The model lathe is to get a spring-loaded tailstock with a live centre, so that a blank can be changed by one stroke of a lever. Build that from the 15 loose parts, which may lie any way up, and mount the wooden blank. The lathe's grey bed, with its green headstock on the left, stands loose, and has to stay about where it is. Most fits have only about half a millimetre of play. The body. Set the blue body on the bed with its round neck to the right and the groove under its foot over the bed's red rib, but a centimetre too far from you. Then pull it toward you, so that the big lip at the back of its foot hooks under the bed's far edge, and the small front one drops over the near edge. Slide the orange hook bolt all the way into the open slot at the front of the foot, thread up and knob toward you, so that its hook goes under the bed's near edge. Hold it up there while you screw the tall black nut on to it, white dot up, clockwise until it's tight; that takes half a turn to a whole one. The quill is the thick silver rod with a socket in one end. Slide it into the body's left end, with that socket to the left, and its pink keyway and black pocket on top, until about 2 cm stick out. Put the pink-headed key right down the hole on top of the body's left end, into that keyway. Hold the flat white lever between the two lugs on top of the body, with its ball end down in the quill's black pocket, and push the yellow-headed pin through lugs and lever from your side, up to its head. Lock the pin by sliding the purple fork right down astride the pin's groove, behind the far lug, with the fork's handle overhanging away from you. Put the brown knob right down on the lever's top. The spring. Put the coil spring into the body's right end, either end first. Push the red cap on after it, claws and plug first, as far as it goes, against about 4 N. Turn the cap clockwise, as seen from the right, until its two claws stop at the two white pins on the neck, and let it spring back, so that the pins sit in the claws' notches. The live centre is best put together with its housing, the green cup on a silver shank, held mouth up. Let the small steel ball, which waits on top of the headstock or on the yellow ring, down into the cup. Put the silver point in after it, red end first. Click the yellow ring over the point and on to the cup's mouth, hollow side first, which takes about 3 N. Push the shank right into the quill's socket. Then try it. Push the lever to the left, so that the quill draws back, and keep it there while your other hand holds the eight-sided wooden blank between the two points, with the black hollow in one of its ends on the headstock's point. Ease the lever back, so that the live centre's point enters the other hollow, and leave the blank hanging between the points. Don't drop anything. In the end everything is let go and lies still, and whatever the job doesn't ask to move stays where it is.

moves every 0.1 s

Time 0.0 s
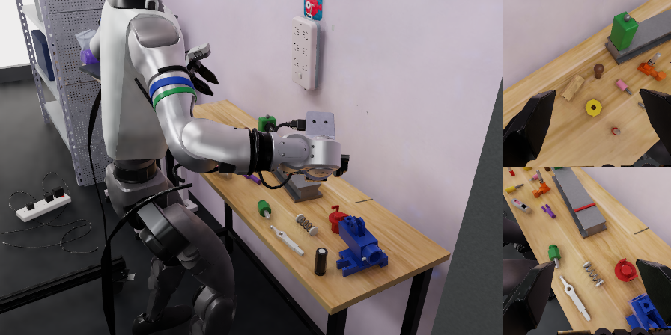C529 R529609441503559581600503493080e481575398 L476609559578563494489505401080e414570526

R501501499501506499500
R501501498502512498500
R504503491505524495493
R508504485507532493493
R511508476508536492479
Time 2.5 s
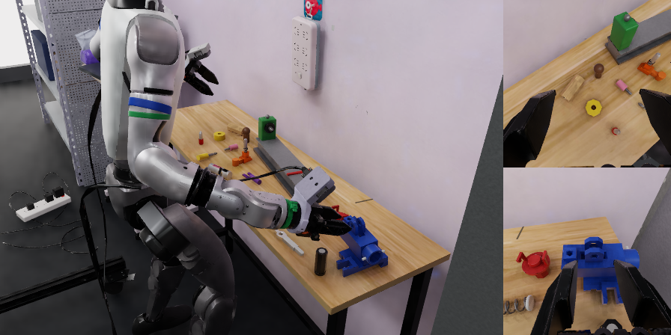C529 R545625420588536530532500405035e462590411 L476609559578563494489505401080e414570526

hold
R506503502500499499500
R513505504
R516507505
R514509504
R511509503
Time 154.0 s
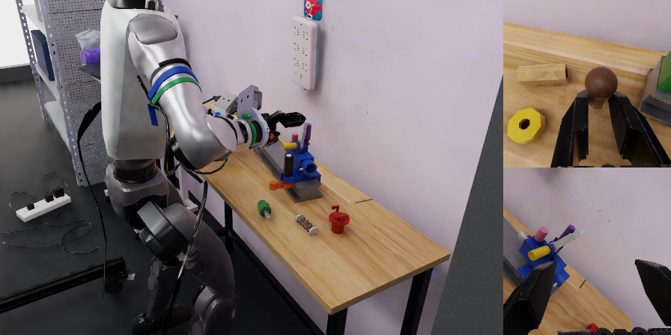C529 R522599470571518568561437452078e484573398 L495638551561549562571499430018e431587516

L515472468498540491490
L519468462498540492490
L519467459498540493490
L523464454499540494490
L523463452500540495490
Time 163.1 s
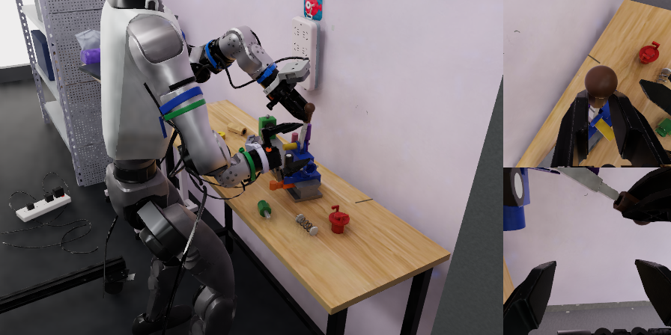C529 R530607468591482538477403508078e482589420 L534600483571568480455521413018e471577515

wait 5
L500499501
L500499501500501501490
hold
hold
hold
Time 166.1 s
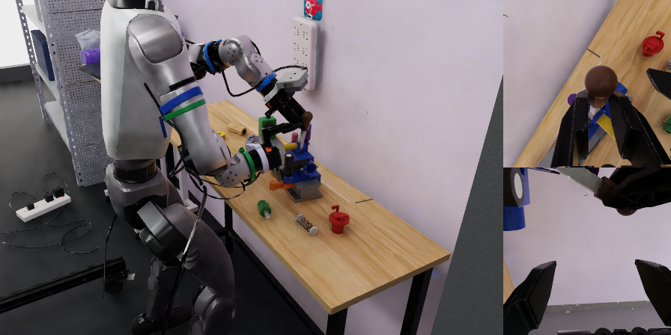C529 R530607468591482538477403508078e482589420 L533605485570568478453521414018e468577519

L499502502
L499502501
L499502501
L499502501
L499502501
L499502501
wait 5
L500500500
hold
hold
hold
L500499500500500500514
L500499500500500500511
L501499499500500499509
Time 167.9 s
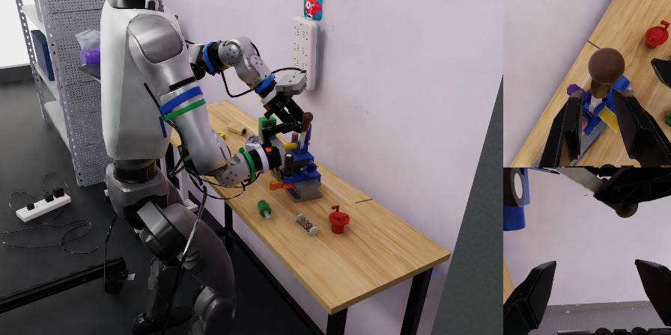C529 R530607468591482538477403508078e482589420 L532608487568571480453521414028e468577519

L505492495498501496500
L505492495498501496500
L503494496
R502502497499498504500 L500493498
R504503493497496509500 L498492499
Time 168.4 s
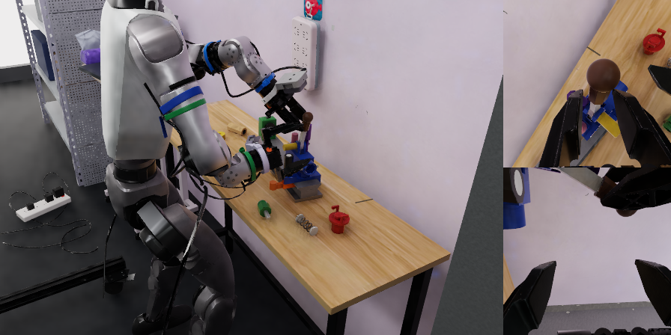C529 R531607467591484539479403509078e484587418 L533606485570568479453521414028e467577519

R507508485491492519500 L493489502
R508513481487490528500 L488489504
R507517478483491534491 L486489505
R502520480483493537491 L486490505
R499523479481497537483 L488493504
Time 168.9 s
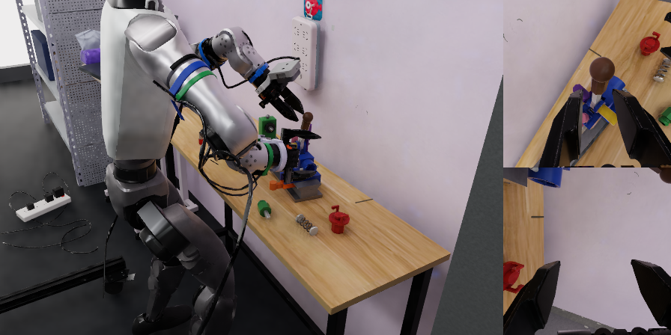C529 R536610459585523548511404527070e494572406 L529601487571567479454522414028e466577520

R498525478479500537488 L490495503
R496527479479503537482 L494499502e499496507
R496527477479505537488 L496501501e500495508
R495529478480507537482 L498502499
R496528477480509536488 L498502498
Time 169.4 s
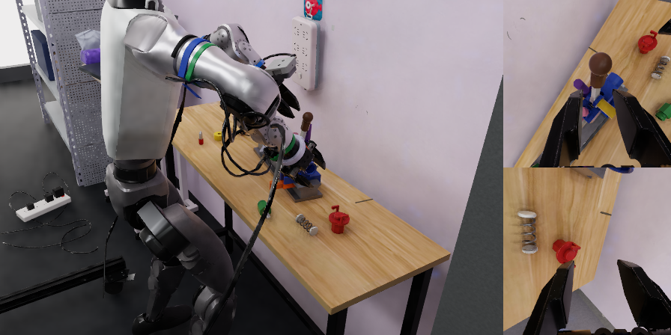C529 R535621450555578529559439553039e501557406 L527599487571567479454522414028e466576522

R497529478481511536491 L499502500
R496528480483512536500 L499502501
R497526482486512533500 L499502501
R499523483488512530500 Le501495506
R501519487492510523500 Le501494507
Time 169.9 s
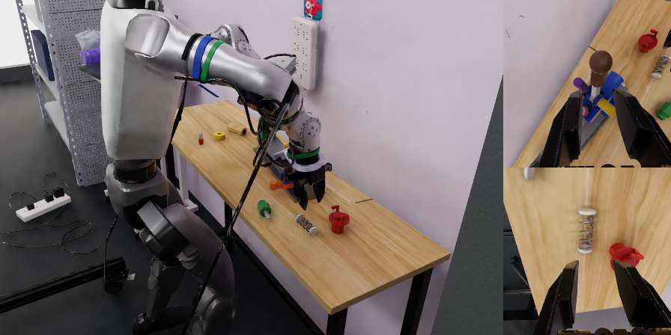C529 R532633444512599503584489553034e506557414 L527599488571568479454522414028e466576523

R504516490495508517500
R505513494498506509500 L500500498
R504514496499504504500
R504508496500503501500
R505502497
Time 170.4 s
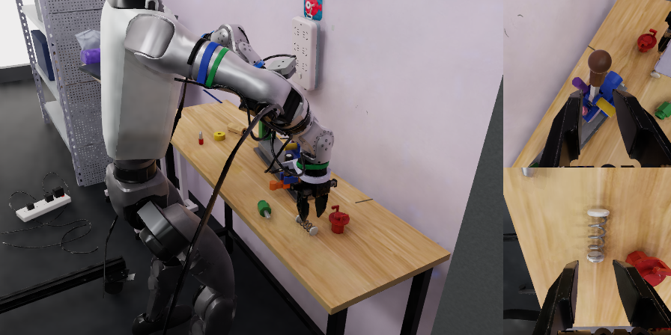C529 R532640442500600499587501550034e507562420 L527599487570568479453521414028e466575524

R505498498
R504498498
R504498499
R504498499
R503498499
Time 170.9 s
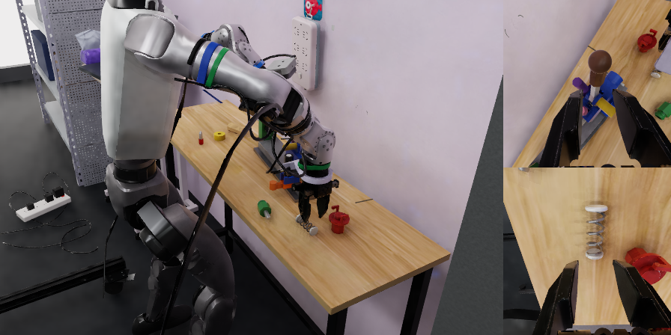C529 R532640441500600499587500549034e507562420 L527599487570568479453522414028e466575524

R502498500
R502498500
R502499501
R502499501
hold
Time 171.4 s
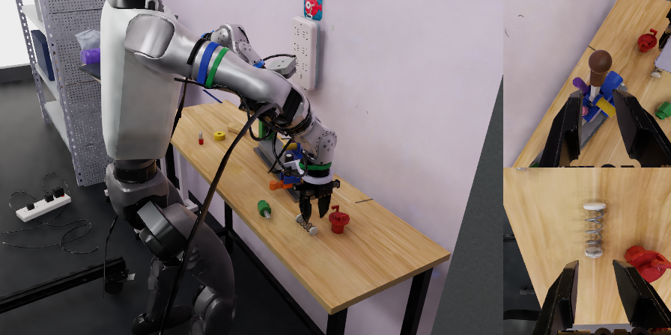C529 R533639441500600499588500548034e507562420 L527599487570568479453522414028e466575524

hold
hold
R499507501
R499513501
R499518499
R500519497
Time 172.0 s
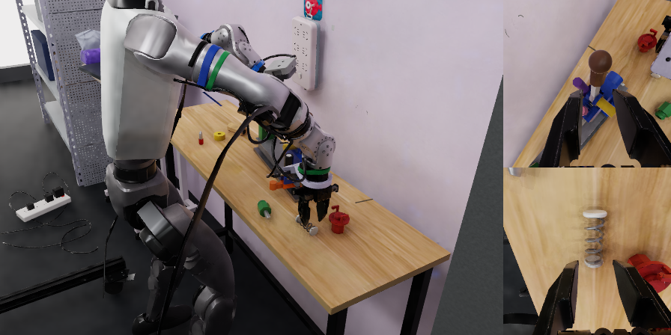C529 R532642442500600500588500548034e506564422 L527599487570568479453522414028e466575524

R501517497
R501514497
R501509496
R500507496500500500495
R499505496499500500492
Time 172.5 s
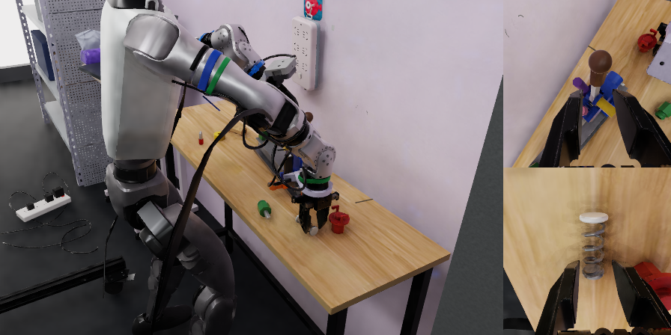C529 R533647442500600501588500547030e505569425 L527599487570568479453522414028e466575524

R499503497499500500494
R498502497
R498502497
R498502497
R499502497
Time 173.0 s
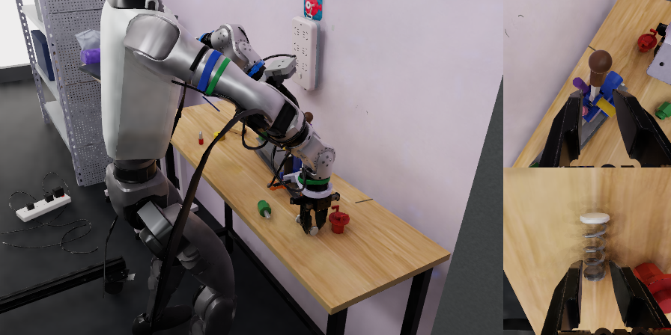C529 R533648442500600500588500547026e505569425 L527599487570568479453522414028e466575524

R499501497499499500474
R500501498500499500474
R499501499500499500480
R499501499500500500480
R499501499499500500480
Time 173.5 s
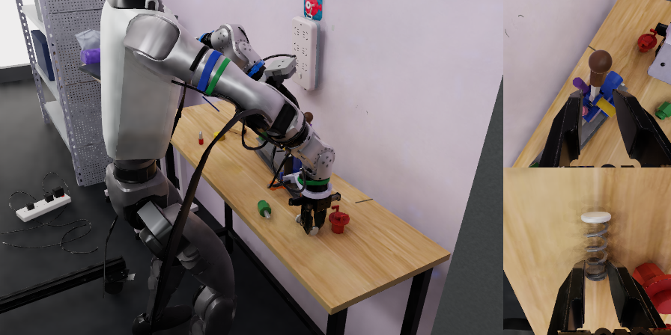C529 R533648442500600501588500548020e505569425 L527599487570568479453522414028e466575524

hold
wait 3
R500497500
R500494501
R500486501
R502479503501500499490
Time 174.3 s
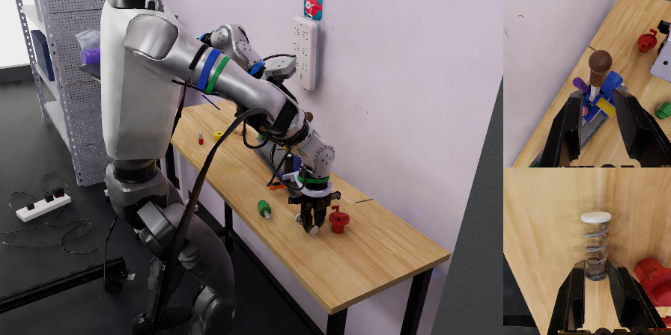C529 R533645441501600499588500548020e505567422 L527599487570568479453522414028e466575524

R502477505505500495490
R501479507508501491490
R504479514513502482490
R507479520517503475490
R510479526519504470490
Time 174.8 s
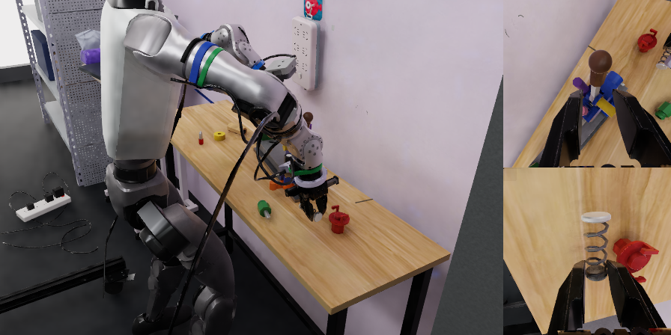C529 R534638442523597511587474543020e504561413 L527599487570568479453522414028e466575524

R513479530520504467490
R517478535520505464490
R519478534519506463490
R518479536518507462490
R516479534517507461490
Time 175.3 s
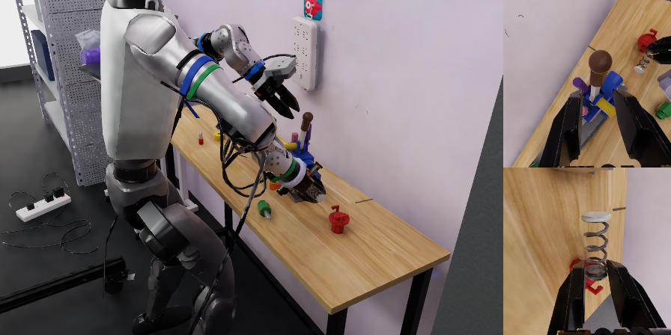C529 R538633455567568529564427523020e499571412 L527599487570568479453522414028e466575524

R513482527514507465490
R511484518511507469490
R507487514507505480490
R503490513504502489490
R503492509502501495490
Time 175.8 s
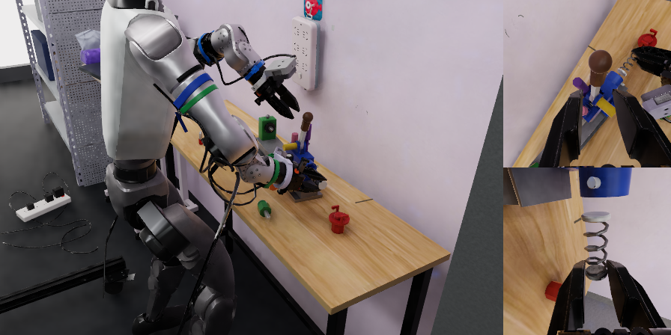C529 R540630462587540529539409511020e493581418 L527599487570568479453522414028e466575524

R501495507502500497490
R502496505
R501496505
R500496505
R500496505
